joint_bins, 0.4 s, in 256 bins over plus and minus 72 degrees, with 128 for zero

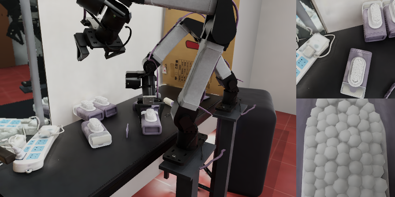R joints 41 123 76 -41 -36 -86, 228 94 23, -36 46 -81, 79 61 0, 72. L joints 36 71 80 -65 32 44, 283 330 315, 69 -15 -71, -27 -96 -6, 89. Camera -272 868 447, 52 -79 -34, -83 -55 0

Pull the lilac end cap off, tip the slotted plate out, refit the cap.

128 128 127 128 129 128 255 128 128 128 128 128 128 255
